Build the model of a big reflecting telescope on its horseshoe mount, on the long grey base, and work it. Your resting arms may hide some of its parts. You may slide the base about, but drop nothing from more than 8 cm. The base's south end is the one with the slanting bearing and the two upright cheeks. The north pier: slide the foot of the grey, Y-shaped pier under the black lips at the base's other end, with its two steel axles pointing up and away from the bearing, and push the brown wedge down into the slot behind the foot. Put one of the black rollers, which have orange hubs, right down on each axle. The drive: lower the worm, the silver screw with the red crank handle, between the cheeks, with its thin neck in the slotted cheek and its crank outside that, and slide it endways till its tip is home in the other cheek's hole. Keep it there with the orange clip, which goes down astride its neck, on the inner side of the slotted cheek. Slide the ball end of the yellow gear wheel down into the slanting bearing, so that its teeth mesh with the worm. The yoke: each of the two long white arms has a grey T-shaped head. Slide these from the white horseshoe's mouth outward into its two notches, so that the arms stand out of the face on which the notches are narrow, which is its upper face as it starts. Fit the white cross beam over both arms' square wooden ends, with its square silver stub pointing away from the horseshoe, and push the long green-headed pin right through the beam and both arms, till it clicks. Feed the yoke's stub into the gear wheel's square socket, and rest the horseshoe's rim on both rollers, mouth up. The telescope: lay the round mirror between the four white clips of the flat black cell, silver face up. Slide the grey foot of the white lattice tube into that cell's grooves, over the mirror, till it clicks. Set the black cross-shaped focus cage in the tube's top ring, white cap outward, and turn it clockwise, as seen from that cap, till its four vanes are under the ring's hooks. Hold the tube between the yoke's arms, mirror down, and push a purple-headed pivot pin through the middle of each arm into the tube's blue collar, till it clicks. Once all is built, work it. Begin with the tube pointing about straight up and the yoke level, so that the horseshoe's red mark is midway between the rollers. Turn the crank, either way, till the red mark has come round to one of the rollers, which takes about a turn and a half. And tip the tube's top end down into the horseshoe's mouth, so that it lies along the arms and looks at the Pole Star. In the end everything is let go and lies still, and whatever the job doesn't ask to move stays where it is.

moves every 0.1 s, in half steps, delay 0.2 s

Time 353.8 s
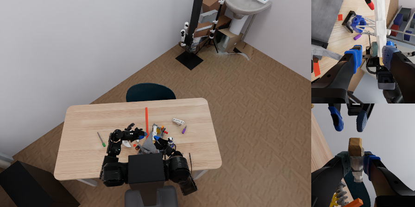C560 R495787353427482565547416529019e543775275 L478786353577560521560420511031e432773291

R478486516478506498490 L435496489514500520500
R472476515478504500490 L425494490516498522500
R468482515478504502490 L423496488516500524500
R466490517478506504490 L421498486516500524500
R468492517479506506490 L429500489514500522500
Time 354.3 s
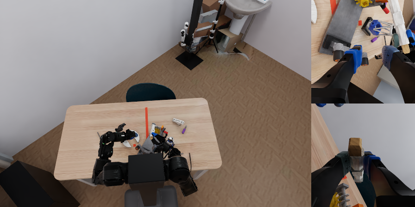C560 R491785356429496570546422542019e542775274 L464784351568568528571429501031e424769286

R468494519479506508490 L429502487514500522500
R466498519477508508490 L425502486516500524500
R468498517481506508490 L431502487514498522500
R468498517481506510490 L431504487514498522500e474470463
R470504519479508510490 L425506486516500524500e476468461
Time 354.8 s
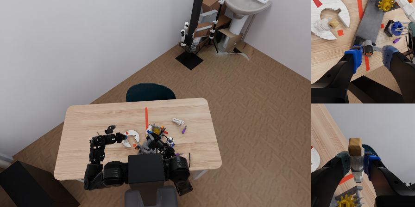C560 R484787360433508574552434554019e536777275 L447784349555574538582443492031e417764279

R468504517479508510490e480506518 L425508486512500523500
R470506515479508510490e486506519 L427510488510498521500
R471508513479506508490 L423510490512498521500
R470510515479506508490 L421510490514498522500
R466510515479508510490 L421512488514500522500
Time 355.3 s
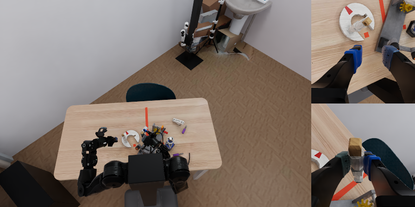C560 R477789363438519576561450562019e530779278 L430785347542577548590461483031e414759271

R464510514477508510490e481504524 L421514488514500522500
R469506511479506510490e495504528 L431514489510498519500
R467508513477508508490 L445512490509498515500
R462516514471512507490 L451510491509500513500
R451516511469514511490e461500528 L468506495505500509500
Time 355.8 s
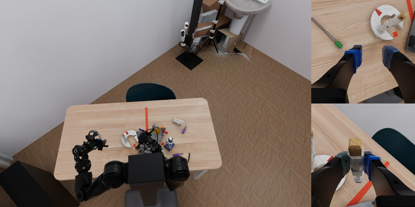C560 R470794365442531575568468566019e524779282 L414787345530577557595479478031e414757267

R465504508483508508490e489502529 L486504497e495490493
R483496506e510502523 Le494490495
R481506508488506503490
R485510507488506501490e496500522 Le498498500
R471512507485506505490e489500525
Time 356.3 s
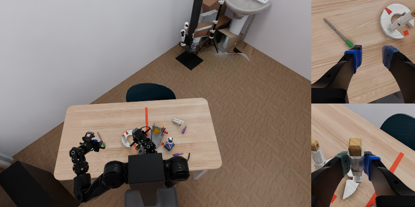C560 R463797367446541573575484564019e519780287 L410788344527576559596483478031e414757265

R471514509487508505490
R473520507484508502490
R473510505489504505490e493498527
R479506508494504503490e505500531
R487508509498502500490
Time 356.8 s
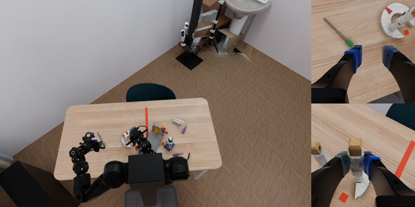C560 R457801367448549571580497560019e516779291 L410788344527576559596483478031e414756265

R493512509498502500490
R491512505496502500490 Le492486495
R491508507e511498529 Le490484495
R489506507498504502490e515498534
R495504510
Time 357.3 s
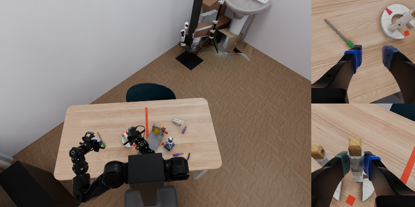C560 R454805367450551569581501558019e516779295 L409788344527576559596484478031e413755265

R503502508
R501498506
R502498504
R504498504
R502498504
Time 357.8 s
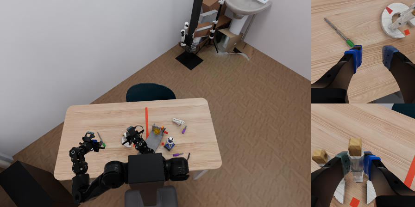C560 R453805368450552570581500558019e517779298 L409788344527576559596483478031e413754265

R502498504
R502498504
R502498504
R502498504
R502498504
R502498504
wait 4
R504508500
R506516501498500502490
R506520499
R504512498e518500518
